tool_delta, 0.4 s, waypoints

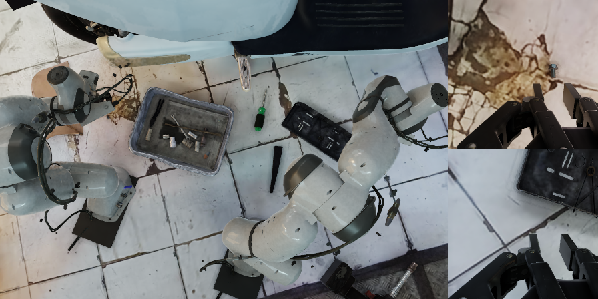R 503 1202 283, -18 98 3, -94 -18 28, 30. L -530 1283 354, 2 100 -5, -88 0 -47, 31. Camera 1338, -3 99 14, 100 3 0

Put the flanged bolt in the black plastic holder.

R499499500500500500501 L518508541500500497501
